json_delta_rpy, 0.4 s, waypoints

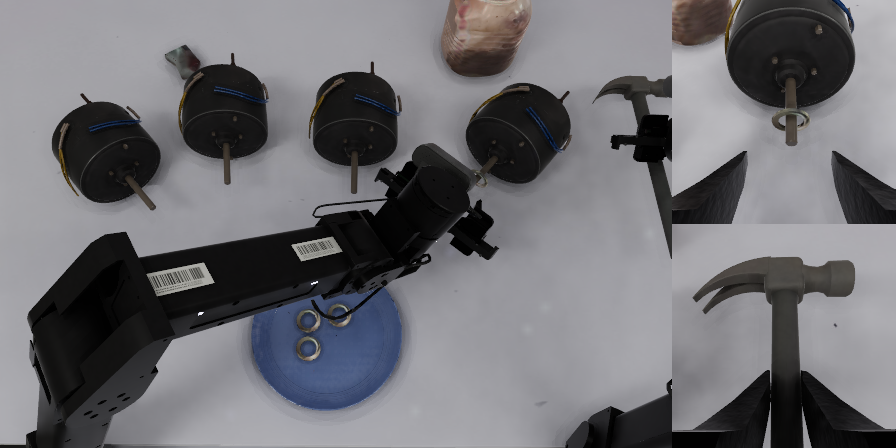R 429 -444 80, 70 -2 -71, -4 -100 -2, 20. L 334 -166 78, 63 -56 -53, -67 -75 0, 57. Camera -3 -8 701, 43 1 -90, 0 -100 -1

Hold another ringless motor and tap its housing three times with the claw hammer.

{"right": {"position": {"x": -4.4, "y": 16.7, "z": -64.7}, "rotation": {"roll": -0.6, "pitch": -1.4, "yaw": 0.5}, "grip": 0.04}, "left": {"position": {"x": 1.7, "y": -3.1, "z": 3.4}, "rotation": {"roll": -0.5, "pitch": -0.7, "yaw": -0.4}, "grip": 0.67}}
